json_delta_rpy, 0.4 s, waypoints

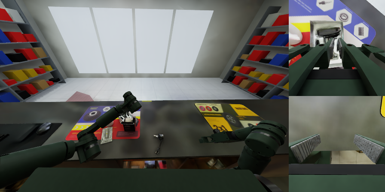R 376 -433 86, 32 2 -95, 2 -100 -1, 85. L 638 170 71, 39 20 -90, 61 -79 9, 12. Base. Camera 106 1 661, 81 0 -59, 1 -100 1

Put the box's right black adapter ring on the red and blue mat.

{"right": {"position": {"x": 0.2, "y": -0.4, "z": -0.7}}, "left": {"position": {"x": -4.0, "y": 4.0, "z": 0.0}, "rotation": {"roll": 0.0, "pitch": 1.0, "yaw": -0.1}, "grip": 0.16}}
